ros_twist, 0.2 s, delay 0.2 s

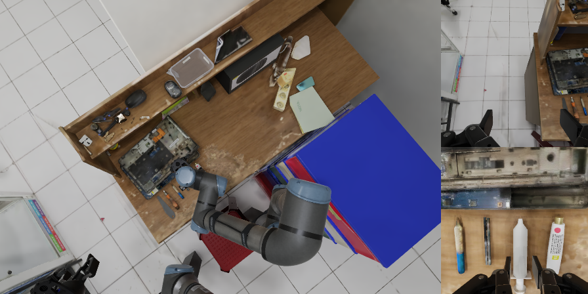R 408 -118 47, 0 0 -100, 8 -100 0, 32. L 374 319 420, 48 -3 -88, -1 -100 3, 87. Camera 291 -187 1345, 13 -10 -99, -60 -80 0

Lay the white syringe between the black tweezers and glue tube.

right_twist: {linear: {x: -0.014, y: 0.026, z: 0.045}, angular: {x: 0.00, y: 0.00, z: 0.00}}
right_gripper: {position: 0.032}
left_twist: {linear: {x: 0.000, y: 0.000, z: 0.000}, angular: {x: 0.00, y: 0.00, z: 0.00}}
left_gripper: {position: 0.087}
